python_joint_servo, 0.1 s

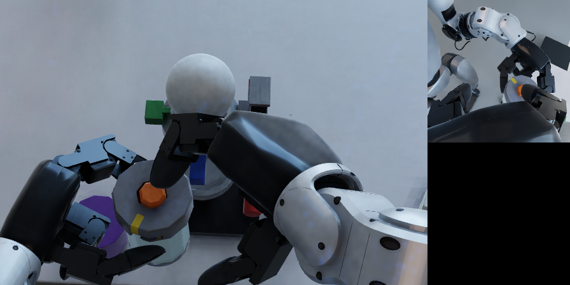R joints -74 -43 38 -36 63 84 -21, 241 23 277, -24 64 -73, 89 45 9, 69, tips -18 34 128, -20 114 126, -50 35 57. L joints -10 8 -2 -35 21 53 -32, 281 54 200, 5 -97 -24, 100 6 -1, 52, tips 9 49 127, 11 111 135, 44 38 56. Camera 4 -1 863, 46 1 -89, 2 -100 0
right.servo_j([-1.287, -0.749, 0.655, -0.633, 1.103, 1.464, -0.367])
right.gripper.move(0.069)
right.move_thumb(-0.018, 0.034, 0.128)
right.move_index(-0.020, 0.114, 0.126)
right.move_middle(-0.050, 0.035, 0.057)
left.servo_j([-0.175, 0.138, -0.044, -0.611, 0.366, 0.929, -0.560])
left.gripper.move(0.052)
left.move_thumb(0.009, 0.049, 0.127)
left.move_index(0.011, 0.111, 0.135)
left.move_middle(0.044, 0.038, 0.056)

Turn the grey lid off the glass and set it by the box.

right.servo_j([-1.489, -0.684, 0.792, -0.323, 1.151, 1.555, -0.415])
right.gripper.move(0.085)
right.move_thumb(-0.018, 0.030, 0.128)
right.move_index(-0.021, 0.117, 0.126)
left.servo_j([-0.186, 0.127, -0.090, -0.660, 0.397, 1.007, -0.556])
left.gripper.move(0.008)
